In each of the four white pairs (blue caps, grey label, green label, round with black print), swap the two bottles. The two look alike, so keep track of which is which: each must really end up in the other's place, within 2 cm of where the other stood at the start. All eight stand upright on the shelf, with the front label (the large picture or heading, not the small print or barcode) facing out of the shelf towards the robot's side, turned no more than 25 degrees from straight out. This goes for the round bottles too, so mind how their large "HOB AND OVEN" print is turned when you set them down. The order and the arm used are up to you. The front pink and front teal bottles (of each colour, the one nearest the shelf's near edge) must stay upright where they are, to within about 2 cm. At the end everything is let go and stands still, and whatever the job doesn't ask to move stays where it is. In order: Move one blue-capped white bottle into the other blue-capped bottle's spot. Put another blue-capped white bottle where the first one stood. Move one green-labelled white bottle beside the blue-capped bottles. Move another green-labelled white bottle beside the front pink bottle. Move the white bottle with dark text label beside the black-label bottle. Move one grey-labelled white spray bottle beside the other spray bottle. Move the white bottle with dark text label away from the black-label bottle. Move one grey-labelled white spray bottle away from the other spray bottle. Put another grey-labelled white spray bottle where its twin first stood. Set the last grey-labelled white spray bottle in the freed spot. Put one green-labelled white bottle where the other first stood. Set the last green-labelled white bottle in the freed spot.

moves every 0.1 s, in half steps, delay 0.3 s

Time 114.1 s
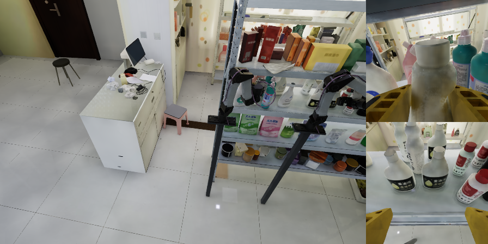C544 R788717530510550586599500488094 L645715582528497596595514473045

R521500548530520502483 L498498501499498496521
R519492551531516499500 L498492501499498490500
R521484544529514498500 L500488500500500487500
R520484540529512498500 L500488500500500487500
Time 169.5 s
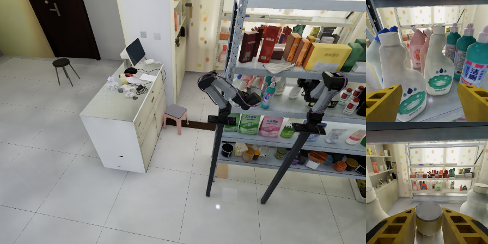C544 R739710598508488599600499492029 L624716554539509592592502461072

R497500505
R497500505
R497500505
R499500504
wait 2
R502500499501500502507
hold
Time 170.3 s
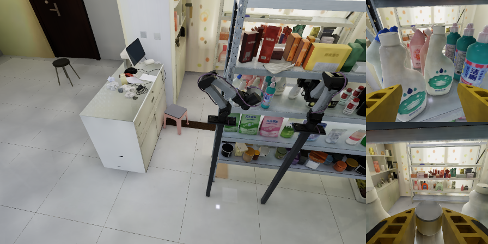C544 R739710599506489599600499494029 L624716554539509592592502461072

R500520487492500502500
R499538477486500502500
R499544467482500501500
R498550459479500500500
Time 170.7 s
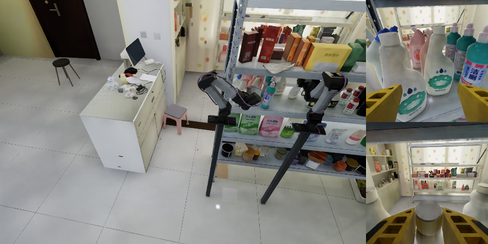C544 R739710599506489599600500494029 L624716554539509592592502461072

R499554454475500501500
R499560454471500500500
R502564451469502501500
R504568449466504500500
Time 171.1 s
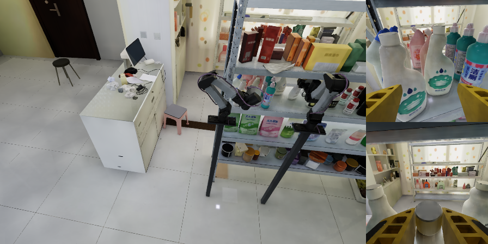C544 R737710594504491599600501496029 L624716554539509592592502461072

R504572449466504500500
R506576448465504500500
R506578448465504500500
R506580448464504498500
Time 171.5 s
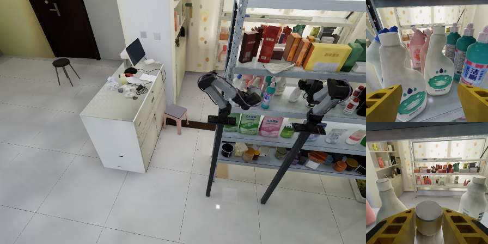C544 R736710587503496600600501497029 L624716554539509592592502461072

R507582452464504498500
R507584454464504498500
R508584458465504500500
R508582462465504500500
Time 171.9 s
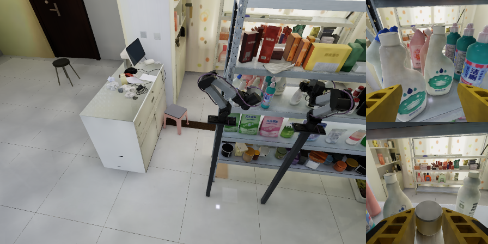C544 R735710580503500600600501497029 L624716554539509592592502461072

R507582475466504500500
R507566481473506500500
R510542485482506501500
R511544488482506501500
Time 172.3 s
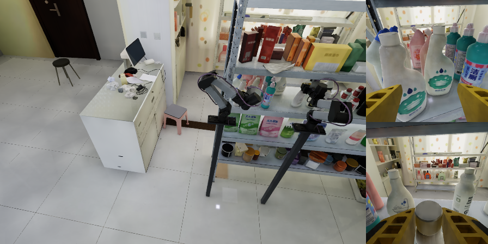C544 R735710574503502600600501497029 L624716554539509592592502461072

R510548493481506499500
R510544497483506499500
R510544499484506501500
R510544499484506501500
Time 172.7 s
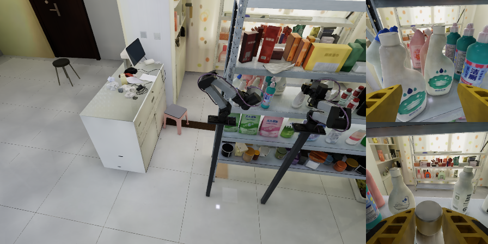C544 R735710573503503600600501497029 L624716554539509592592502461072

R508544500484504501500
R508542500484504501500
R508542500485504500500
R508540500485504500500
R508540498485504500500
R508540498485504500500
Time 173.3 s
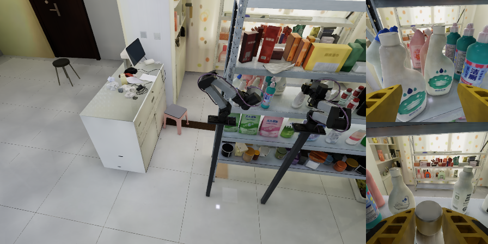C544 R735710573503503600600501497029 L624716554539509592592502461072

R505540496485504500500
R505538496485504500500
R503486503502502499490
R501436510520500498490
R503406524537502497490
R504376534553502495490
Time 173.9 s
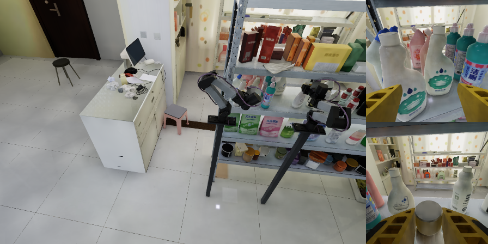C544 R736710573503503600600501497029 L624716554539509592592502461072

R506370540565502493490
R502362541573502493490
R497372540571500494490
R494382537567498495490
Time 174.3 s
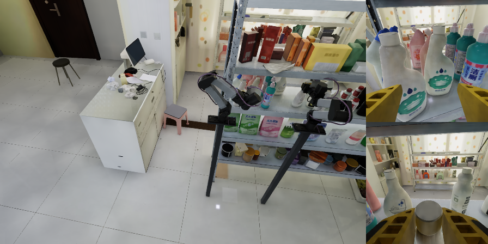C544 R738710579506501600600500494029 L624716554539509592592502461072

R493406540553496497490
R492424542543496498490
R489442541531494499490
R486456538523494499490
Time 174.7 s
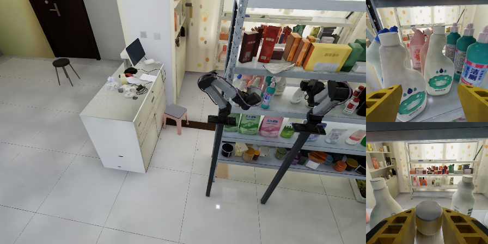C544 R740710588509491599600500491029 L624716554539509592592502461072

R486468531517494501490
R485474525515494502490
R485478525511494501490
R485482525509494502490
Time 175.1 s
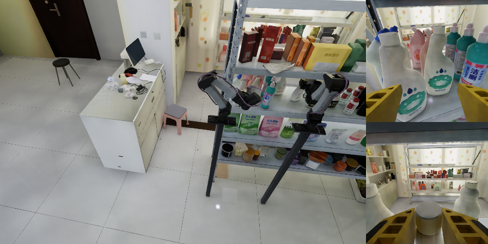C544 R741710594509487599600499490029 L624716554539509592592502461072

R485484527507492502490
R485486525507492502490
R485492521502492501490
R485496519501492502490
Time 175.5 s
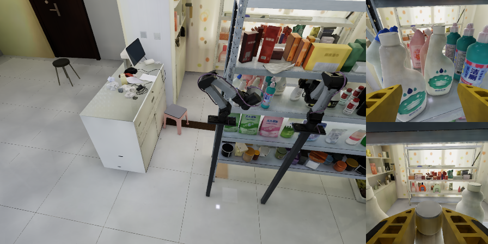C544 R741710597510485598600499490029 L624716554539509592592502461072

R485500519499492502490
R485502519498492501490
R486502517498492501490
R485502513499492502490
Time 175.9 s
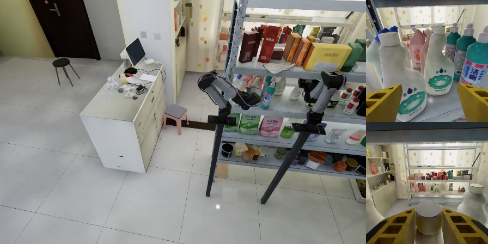C544 R741710599510485598599499490029 L624716554539509592592502461072

R483502511499492502490
R482502510499490502490
R483502511499492502490
R484502511499492502490
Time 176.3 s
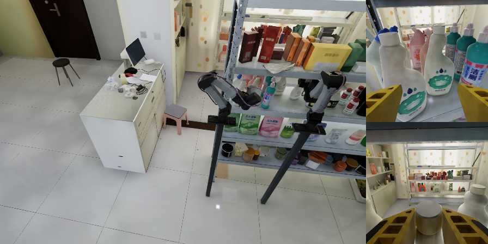C544 R742710600510485598599499490029 L624716554539509592592502461072

R486502508499492502490
R487502504499494502490
R486502502499494502490
R488502501499494502509
R488502501
R490502501
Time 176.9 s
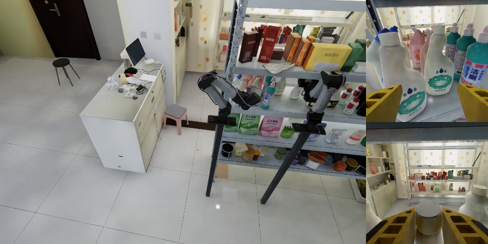C544 R741710601509486599600498490029 L624716554539509592592502461072

R492502500
R491532490488496503500
R492560479478496502500
R492560479478496502500
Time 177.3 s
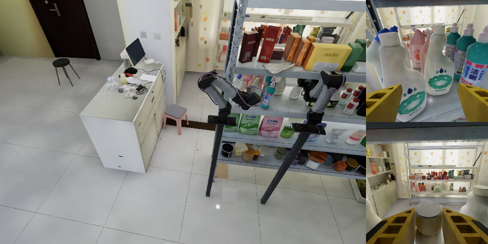C544 R741710601509486599600499491029 L624716554539509592592502461072

R492558473478496502500
R495560468478498502500
R497564461476500503500
R500568458475500501500
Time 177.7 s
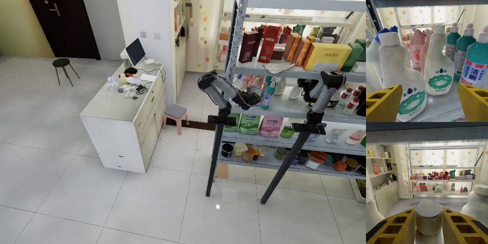C544 R740710600507486599600500493029 L624716554539509592592502461072

R500580456465500502500
R501592456457500502500
R501590454455500503500
R503586453454500501500
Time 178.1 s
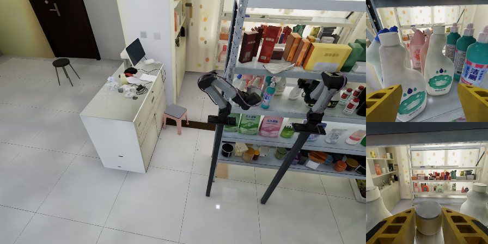C544 R739710595506485599600500494029 L624716554539509592592502461072

R501584454454500501500
R501580456456500500500
R502576458460500499500
R502572458464500498500
